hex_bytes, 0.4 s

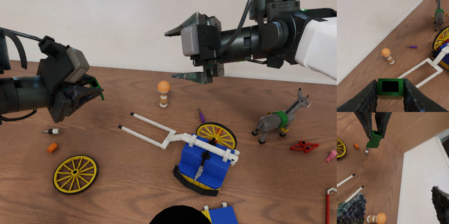R 20 236 393, -90 34 26, -13 -79 60, 74. L -152 299 365, 66 39 65, 55 35 -76, 26. Camera 567, 2 71 70, 100 -3 0

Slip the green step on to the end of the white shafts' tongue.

80080080080080081532AB267B9A30714BE0D55E67
